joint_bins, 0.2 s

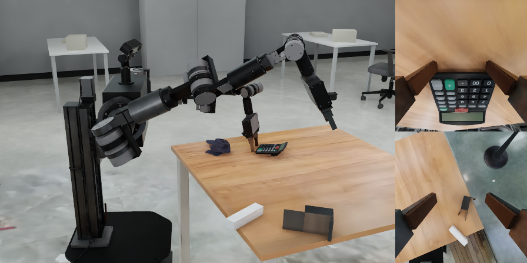R joints 26 81 -50 10 139 95 -12, 819 -599 398, 47 -3 -88, -7 -100 0, 74. L joints 2 94 -14 -48 106 -89 -27, 700 121 18, 19 -8 -98, 40 92 0, 74. Torso joints 421. Base. Head -14 36. Camera 337 -1922 851, 3 94 -34, 100 -3 0

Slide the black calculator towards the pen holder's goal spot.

128 128 128 128 128 128 128 255 126 134 129 142 127 131 135 255 128 128 128 128 128 128
